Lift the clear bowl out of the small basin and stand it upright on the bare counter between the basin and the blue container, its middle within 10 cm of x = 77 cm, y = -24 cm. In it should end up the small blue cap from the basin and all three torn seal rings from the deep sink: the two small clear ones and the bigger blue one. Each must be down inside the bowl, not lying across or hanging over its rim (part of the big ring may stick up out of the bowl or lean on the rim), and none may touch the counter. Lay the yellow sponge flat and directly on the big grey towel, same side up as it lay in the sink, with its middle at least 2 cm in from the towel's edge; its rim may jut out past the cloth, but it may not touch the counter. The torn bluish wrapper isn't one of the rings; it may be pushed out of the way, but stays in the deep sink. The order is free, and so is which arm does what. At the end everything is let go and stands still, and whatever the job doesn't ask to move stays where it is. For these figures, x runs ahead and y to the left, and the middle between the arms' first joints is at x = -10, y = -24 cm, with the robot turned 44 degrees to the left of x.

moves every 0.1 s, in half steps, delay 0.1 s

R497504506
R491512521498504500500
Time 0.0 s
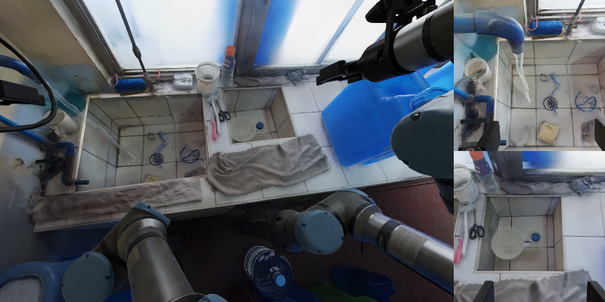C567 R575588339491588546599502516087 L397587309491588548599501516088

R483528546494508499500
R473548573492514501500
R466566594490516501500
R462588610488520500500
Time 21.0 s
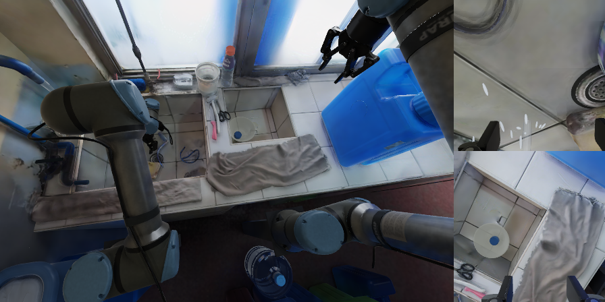C567 R581594352500600500561500421055 L396756349471585456583499444088

L522514443510520489500
L526510433512524490500
L528504429512528488500
L528496429512528490500
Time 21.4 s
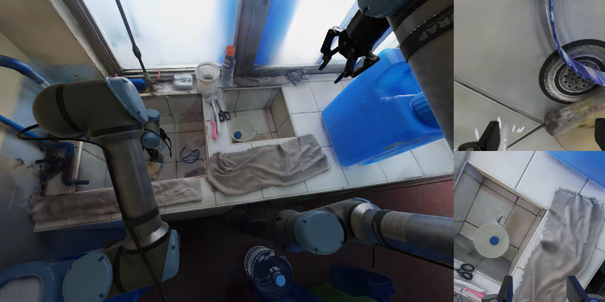C567 R581594352500600500561500421055 L400758338471590466574498432088

L528490433511526492500
L525486439511522493500
L521486452509518495500
L512488469505512497500
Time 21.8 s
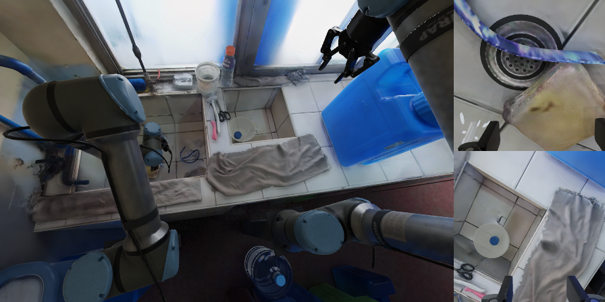C567 R581594352500600500561500421055 L405755327472593477563500422088

L506494489
hold
hold
hold
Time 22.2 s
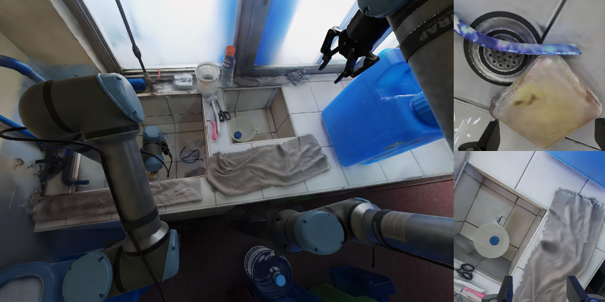C567 R581594352500600500561500421055 L405755325472593478561500421088

hold
L500504500500500500460
L500506500500500500460
L500508500500500500460
L500508500500500500460
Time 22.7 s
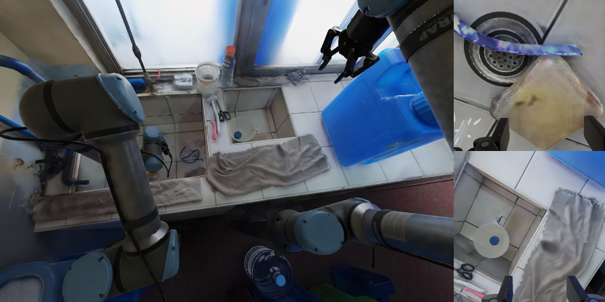C567 R581594352500600500561500421055 L405755325472593478561500421058

L500508498500500500460
L500508498500500500460
L500508498500500500463
L500508498500500500478
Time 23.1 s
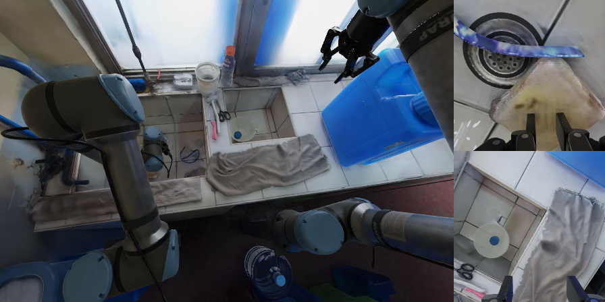C567 R581594352500600500561500421055 L405756325472593478561500421008

L500508498500500500492
L500508500
L500508500
L500508500
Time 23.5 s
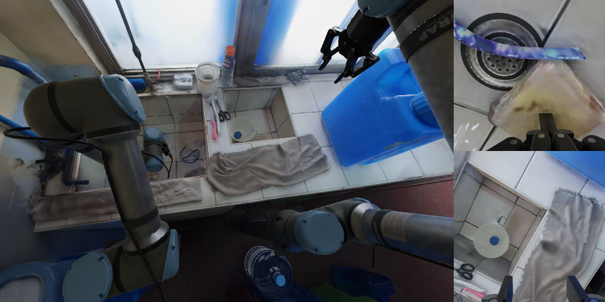C567 R581594352500600500561500421055 L405757326472593478561500421001

L500508498
L500506498
L500504498
hold
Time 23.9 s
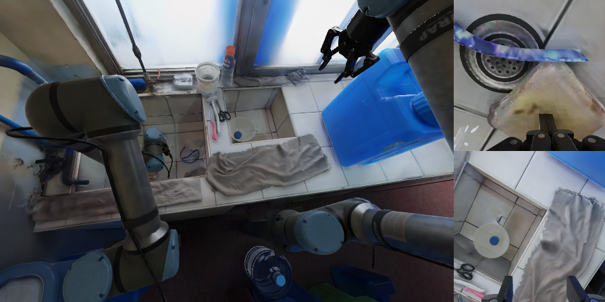C567 R581594352500600500561500421055 L405758325472593478561500421001

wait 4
L488500500
L476500501
L467500501
L465500501
L470500500
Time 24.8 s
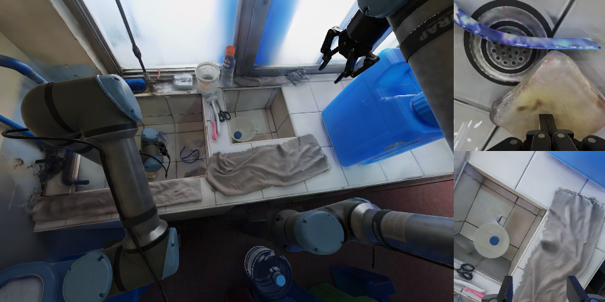C567 R581594352500600500561500421055 L401758325472593478561500421001

L469500502
L469500504
L467500507
L467500507
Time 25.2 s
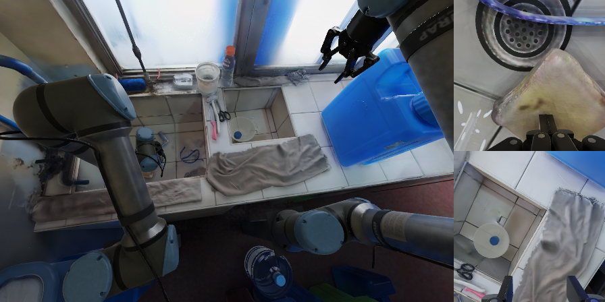C567 R581594352500600500561500421055 L395758326472593478561500421001

L475500506
L477500509
L476500515
L473500518
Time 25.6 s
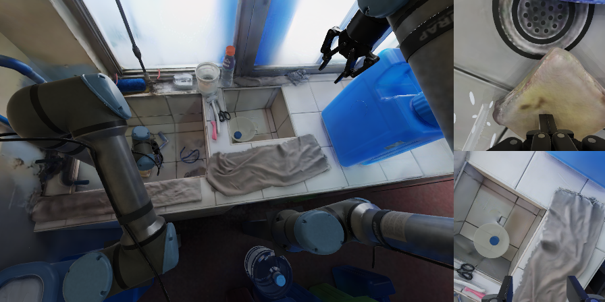C567 R581594352500600500561500421055 L390758328472593478561500421001

L480500513
L488500516
L491500523
L490500531
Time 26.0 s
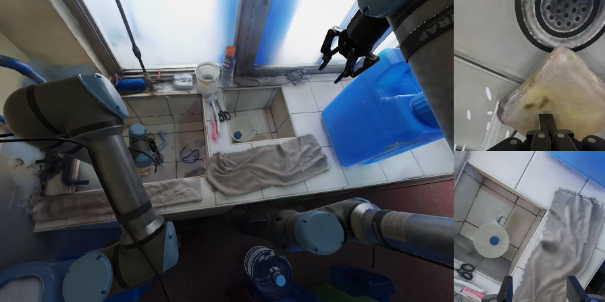C567 R581594352500600500561500421055 L387758331472593478561500421001

L493500523
L497500524
L501500524
L504500531
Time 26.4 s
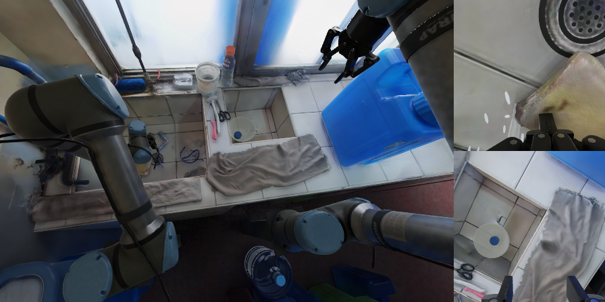C567 R581594352500600500561500421055 L386758336472593478561500421001

L504500529
L503500521
L503500519
L504500517
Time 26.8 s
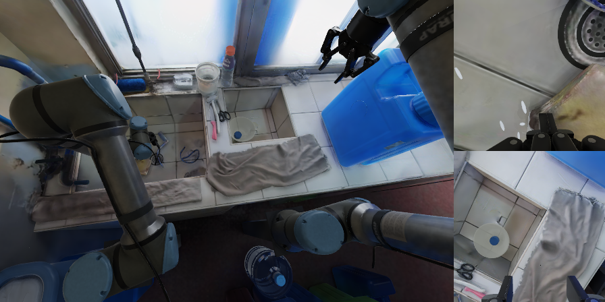C567 R581594352500600500561500421055 L387758340472593478561500421001

L505500521
L503500519
L505500519
L504500517
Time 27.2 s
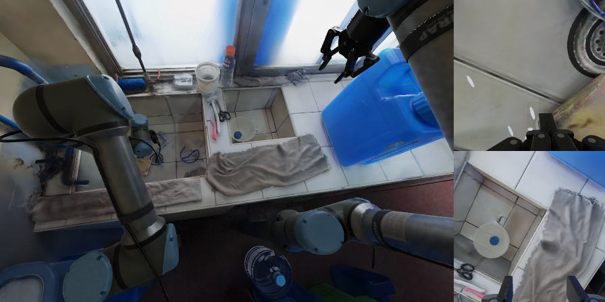C567 R581594352500600500561500421055 L387758344472593478561500421001

L504500513
L503500508
L503500508
L503500510
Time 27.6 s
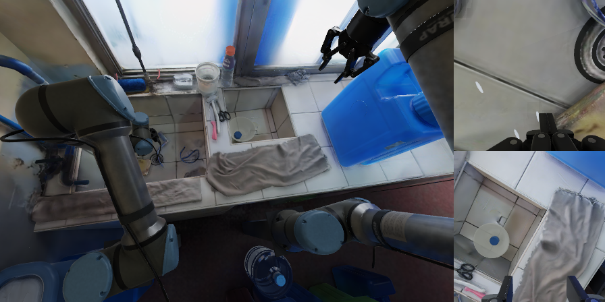C567 R581594352500600500561500421055 L388758346472593478561500421001

L505502511
L505502509
L503500507
L503500507
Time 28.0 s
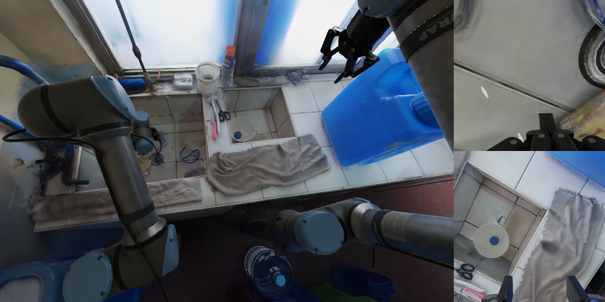C567 R581594352500600500561500421055 L388758347472593478561500421001

L503500507
L503500508
L501500506
L503500507
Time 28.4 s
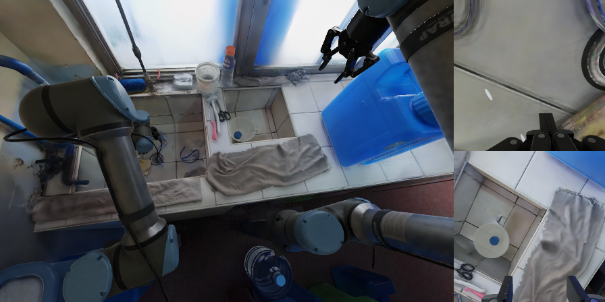C567 R581594352500600500561500421055 L388758349472593478561500421001

L503500505
L503500505
L501500504
L503500507
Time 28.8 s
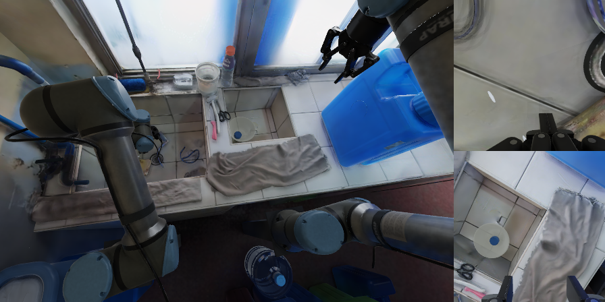C567 R581594352500600500561500421055 L388758349472593478561500421001

L503500507
L503500507
L501500504
hold
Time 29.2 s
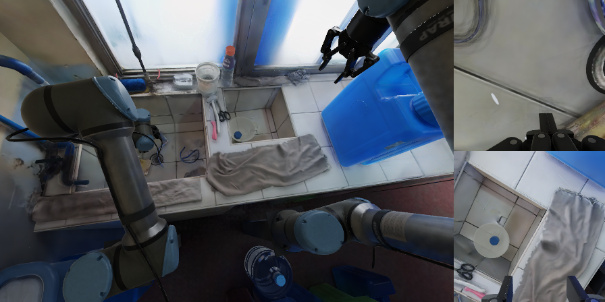C567 R581594352500600500561500421055 L389758351472593478561500421001

hold
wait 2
L502496486
L507484452
L511466409
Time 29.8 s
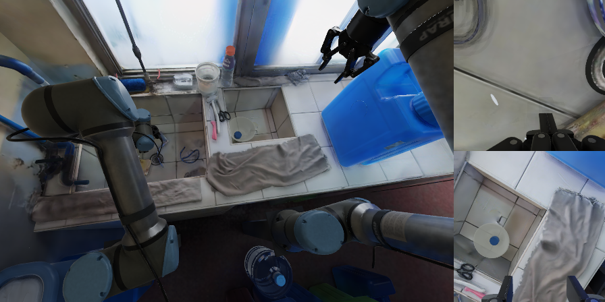C567 R581594352500600500561500421055 L389758348472593478561500421001

L514452385
L516452387
L512462419
L503480462
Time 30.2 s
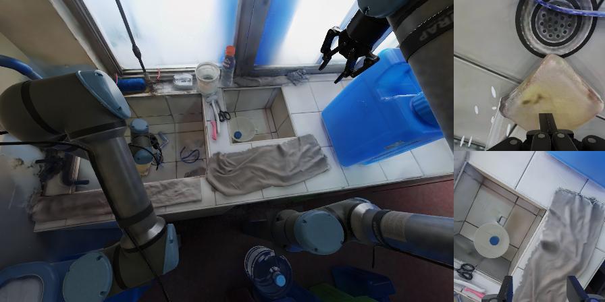C567 R581594352500600500561500421055 L393750328472593478561500421001

L499492492
hold
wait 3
L498516500
L498552500
